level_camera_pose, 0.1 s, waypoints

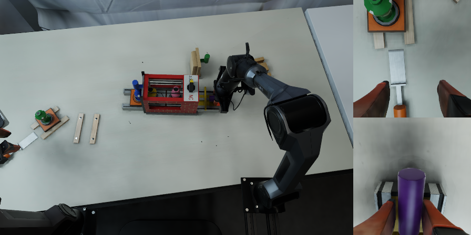R 165 822 362, -11 99 0, -2 0 -100, 22. L -486 759 185, 22 96 15, 65 -3 -76, 48. Camera 869, 2 94 33, 100 -2 0
R541705341489599500498500400022 L378690296522596515565497424048

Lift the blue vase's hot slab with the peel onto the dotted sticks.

R541706341489599501498501400011 L371692293520597514565498424048
